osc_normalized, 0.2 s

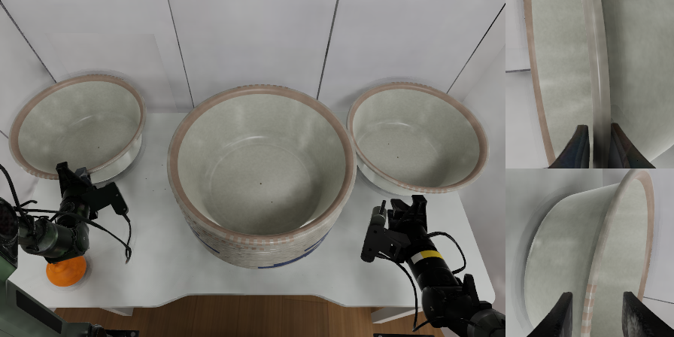R 281 -293 171, 90 0 -44, 44 -1 90, 24. L 375 429 132, 88 32 -36, -34 -12 -93, 11. Camera -5 -2 804, 51 2 -86, 2 -100 -1

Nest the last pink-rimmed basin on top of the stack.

[0.021, -0.142, -0.079, 0.004, 0.034, -0.129, 0.51, 0.000, 0.001, -0.003, 0.000, 0.000, 0.000, 1.00]
